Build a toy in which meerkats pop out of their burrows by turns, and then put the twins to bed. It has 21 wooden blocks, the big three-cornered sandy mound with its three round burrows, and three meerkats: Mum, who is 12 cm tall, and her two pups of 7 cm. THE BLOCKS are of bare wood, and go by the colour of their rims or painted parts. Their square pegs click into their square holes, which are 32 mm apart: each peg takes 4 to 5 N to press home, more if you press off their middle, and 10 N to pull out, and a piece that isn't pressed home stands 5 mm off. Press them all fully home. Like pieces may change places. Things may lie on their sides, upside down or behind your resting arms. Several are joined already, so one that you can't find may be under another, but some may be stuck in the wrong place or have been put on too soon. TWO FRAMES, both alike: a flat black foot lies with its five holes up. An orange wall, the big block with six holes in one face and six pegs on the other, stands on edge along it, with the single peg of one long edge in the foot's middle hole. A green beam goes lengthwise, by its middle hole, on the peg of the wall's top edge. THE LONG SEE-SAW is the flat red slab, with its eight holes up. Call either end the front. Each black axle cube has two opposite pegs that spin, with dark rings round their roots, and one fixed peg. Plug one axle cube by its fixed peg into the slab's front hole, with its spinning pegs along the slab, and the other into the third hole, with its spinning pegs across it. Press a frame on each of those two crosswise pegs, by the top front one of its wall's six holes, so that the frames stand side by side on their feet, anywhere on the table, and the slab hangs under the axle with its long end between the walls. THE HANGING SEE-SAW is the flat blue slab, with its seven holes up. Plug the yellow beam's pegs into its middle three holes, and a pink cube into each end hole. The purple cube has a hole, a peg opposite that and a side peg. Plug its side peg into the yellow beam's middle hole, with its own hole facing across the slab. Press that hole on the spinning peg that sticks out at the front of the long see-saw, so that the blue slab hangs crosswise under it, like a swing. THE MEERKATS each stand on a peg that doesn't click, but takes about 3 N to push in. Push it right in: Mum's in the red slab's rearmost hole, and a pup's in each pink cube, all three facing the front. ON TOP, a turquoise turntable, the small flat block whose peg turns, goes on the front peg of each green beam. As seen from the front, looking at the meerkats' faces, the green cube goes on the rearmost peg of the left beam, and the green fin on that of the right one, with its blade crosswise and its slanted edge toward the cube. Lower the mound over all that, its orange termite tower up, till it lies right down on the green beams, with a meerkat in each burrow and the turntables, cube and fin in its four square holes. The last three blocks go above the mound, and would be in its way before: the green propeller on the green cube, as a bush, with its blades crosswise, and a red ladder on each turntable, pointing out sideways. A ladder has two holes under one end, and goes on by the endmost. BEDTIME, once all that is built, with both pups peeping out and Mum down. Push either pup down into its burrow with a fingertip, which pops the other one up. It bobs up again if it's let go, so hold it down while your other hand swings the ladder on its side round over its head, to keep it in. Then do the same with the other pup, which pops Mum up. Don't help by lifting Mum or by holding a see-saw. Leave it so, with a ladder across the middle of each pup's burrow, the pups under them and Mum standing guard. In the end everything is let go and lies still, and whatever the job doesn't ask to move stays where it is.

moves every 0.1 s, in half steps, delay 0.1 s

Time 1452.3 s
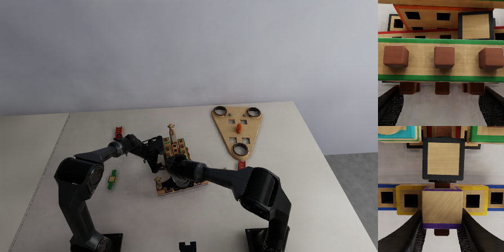C553 R491704327498599513597499523031 L468709361550586512524499403077

R493494513 L509498484496508499490
R493494513 L509498484496508499490
R493494513 L509500487496508499490
R493494513 L508500489497508498490
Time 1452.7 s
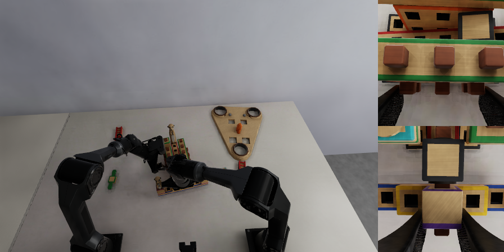C553 R491704327498599512597499523031 L468709361550586511523499403077

R492494514 L508500489498506499490
R493494513 L508500489498506499490
R493494513 L508500489497506498490
R493494513 L508500489497506498490
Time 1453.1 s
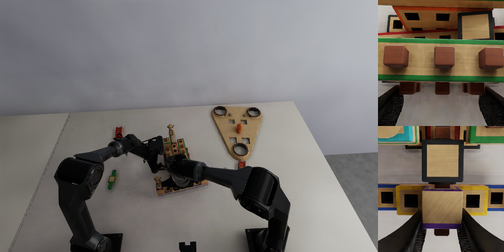C553 R491704327498599511597499522031 L468709361550586511523499403077

R493494513 L508500489498506499490
R493496513 L508500489498506499490
R493496513 L508500489498506499490
R495496511 L508500489497506498490
R495496511 L508500489497506498490
R494494515 L509500487497506498490
R493492520 L511500485497506498490
R488490538510496507490 L514502471492512497490
R483488554516494509490 L518502454488518496490
R483488552516494509490 L517502456488518496490
R483488547516496509490 L519502457488518496490
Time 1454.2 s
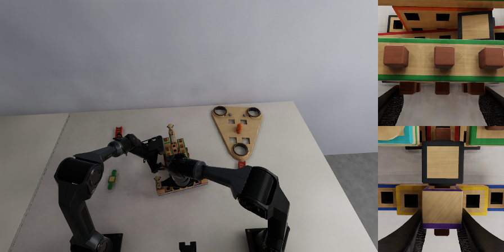C553 R491704327499599511597499524031 L468709361550586511523499403077

R485488546516498509490 L520502455488518496490
R486488544516498509490 L521502454488518496490
R486488544515498511490 L521502454488518496490
R486488544515498511490 L521502454488518496490
R486488544516498509490 L521502454488518496490
R486488544516498509490 L521502454488518496490
R486488544515498511490 L521502454488518496490
R484488543515498511490 L521502454488518496490
R486488544515498511490 L521502454488518496490
R486488544515498511490 L521502454488518496490
R486488544515498511490 L521502454488518496490
R500500500500500500490 L500500500500500500490
hold
R499498504 L504500495
R499498504 L504500495
R499498504 L504500495
R499498504 L504500495
R499500504 L504500495
R499500504 L502500497
R499498504 L502500497
R494498515506498502490 L507502480494508498490
R487496525511498505490 L511502464490514497490
R482490546519496508490 L515504444484520498490
R480492545517496507490 L517504446485520497490
